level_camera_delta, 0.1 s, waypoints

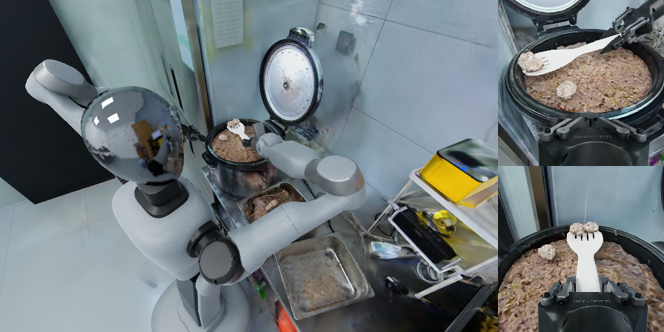R -19 714 860, -32 54 78, 92 -2 39, 34. L -207 730 870, 79 60 12, 14 1 -99, 0. Camera 1019, 0 73 69, 100 0 0

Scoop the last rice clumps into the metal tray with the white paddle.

R512494468512500508466 L498505498499500502501
